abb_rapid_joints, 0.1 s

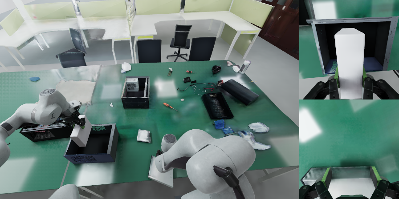R joints 6 0 16 -168 3 167 45, 308 -184 30, 0 1 -100, -41 -91 0, 88. L joints -67 -41 66 -126 36 104 -14, 471 405 320, 3 -4 -100, -4 -100 4, 46. Camera -45 -58 1095, 69 -3 -73, -7 -100 -2
T_ROB_R: MoveAbsJ [6.4,0.4,16.5,-167.5,3.0,167.5,44.9], vmax, fine, tool0;
T_ROB_R: g_MoveTo 87.6;
T_ROB_L: MoveAbsJ [-66.5,-41.3,65.6,-125.6,35.7,103.9,-13.7], vmax, fine, tool0;
T_ROB_L: g_MoveTo 46.4;

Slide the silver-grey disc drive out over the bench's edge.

T_ROB_R: MoveAbsJ [8.1,-2.8,17.9,-171.1,6.2,168.2,45.1], vmax, fine, tool0;
T_ROB_L: MoveAbsJ [-66.5,-41.4,65.6,-125.6,35.7,103.9,-13.7], vmax, fine, tool0;
T_ROB_L: g_MoveTo 6.7;
